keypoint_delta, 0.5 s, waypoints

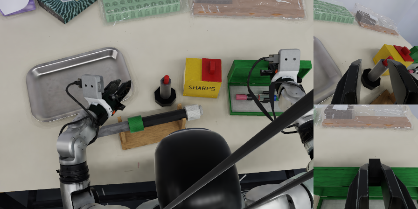R 326 776 568, 1 34 94, 100 -1 -1, 12. L -87 748 479, 51 16 85, 80 -45 -39, 31. Camera 908, 0 87 48, 100 0 0

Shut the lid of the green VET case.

R497509447506504498497505498 L500500500497502502504498498
